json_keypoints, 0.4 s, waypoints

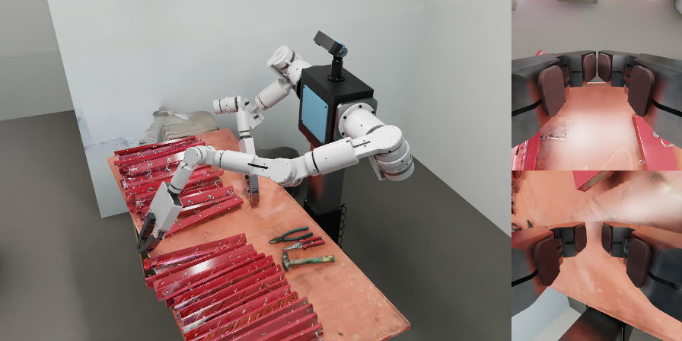R 322 -50 24, 6 59 -81, -11 -80 -59, 34. L 842 101 31, 52 3 -85, 5 -100 0, 18. Camera 871 1474 1298, -28 -78 -56, -94 34 0
{"right": {"points": [314.6, -120.1, 120.8, 325.1, -28.1, 39.8, 319.0, -71.6, 7.8]}, "left": {"points": [779.6, 97.6, 132.9, 843.3, 82.0, 30.7, 841.6, 119.9, 30.9]}}

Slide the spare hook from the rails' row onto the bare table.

{"right": {"points": [314.4, -148.2, 119.1, 323.2, -54.9, 39.2, 317.7, -99.1, 6.3]}, "left": {"points": [779.6, 97.7, 133.0, 843.4, 81.3, 30.7, 841.6, 120.7, 30.9]}}
